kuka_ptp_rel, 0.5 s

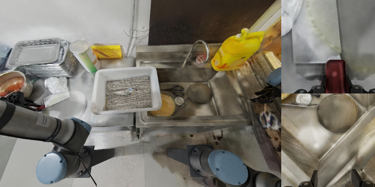R joints -125 -94 -117 -57 100 -80, 340 -699 131, 12 12 -99, 71 -71 0, 57. L joints -18 -107 -120 -58 76 137, 319 698 15, 15 -31 -94, -90 -44 0, 33. Camera 80 -8 757, 42 0 -91, -1 -100 -1

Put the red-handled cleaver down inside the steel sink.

R: GRIP(57.6)
L: PTP_REL {A1 -0.11, A2 0.70, A3 -0.41, A4 0.13, A5 0.11, A6 -0.14}
L: GRIP(0.4)
